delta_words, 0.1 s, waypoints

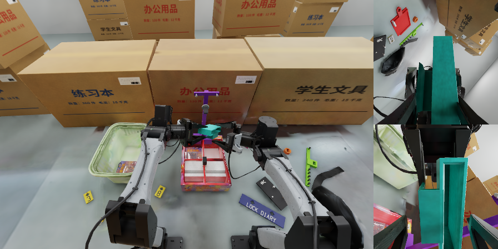R 112 498 412, -93 10 36, 13 -82 55, 70. L 58 486 410, 94 28 22, 11 -81 57, 40. Camera 822, -2 73 68, 100 2 0

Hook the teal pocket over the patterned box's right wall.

R left 7 up 1 away 5 tipaway 0 close 1 L right 0 tipaway 0 close 12
